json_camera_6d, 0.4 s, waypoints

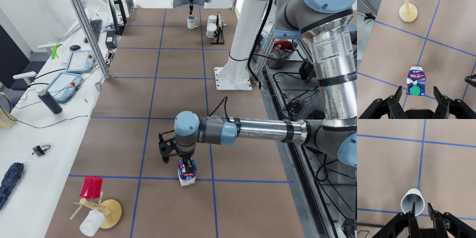R 120 -1057 1815, 1 57 82, -6 -82 57, 38. L 27 188 816, 1 58 82, -28 -78 56, 87. Camera 1008, -1 -58 -82
{"right": {"position": [0.120, -1.057, 1.815], "rotation": [-0.998, 0.056, -0.027, -0.062, -0.818, 0.572], "gripper": 0.038}, "left": {"position": [0.027, 0.188, 0.816], "rotation": [-0.959, 0.236, -0.157, -0.283, -0.781, 0.556], "gripper": 0.087}}

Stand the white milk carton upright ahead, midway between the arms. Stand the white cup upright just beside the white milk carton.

{"right": {"position": [0.130, -1.028, 1.872], "rotation": [-0.998, 0.056, -0.027, -0.061, -0.817, 0.573], "gripper": 0.038}, "left": {"position": [0.035, 0.219, 0.857], "rotation": [-0.969, 0.208, -0.135, -0.248, -0.790, 0.561], "gripper": 0.087}}
